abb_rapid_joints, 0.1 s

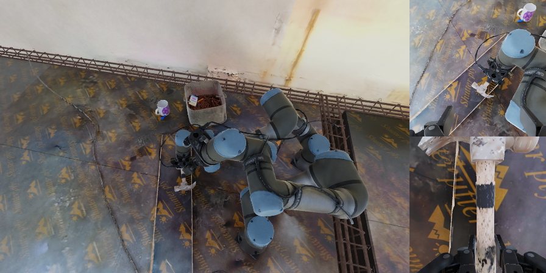R joints -33 -132 -68 -65 88 -84, 540 274 100, 7 9 -99, 62 77 11, 29. L joints -45 -53 -100 -96 72 41, 352 346 496, 49 1 -87, -1 -100 -2, 88. Camera 52 618 1235, 38 -43 -82, -75 -66 0
T_ROB_R: MoveAbsJ [-32.7,-132.1,-67.7,-64.8,88.2,-84.1], vmax, fine, tool0;
T_ROB_R: g_MoveTo 29.0;
T_ROB_L: MoveAbsJ [-45.2,-52.8,-99.5,-95.7,71.8,41.5], vmax, fine, tool0;
T_ROB_L: g_MoveTo 87.6;

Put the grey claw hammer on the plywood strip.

T_ROB_R: MoveAbsJ [-31.1,-139.7,-57.6,-67.6,87.5,-76.2], vmax, fine, tool0;
T_ROB_R: g_MoveTo 0.0;
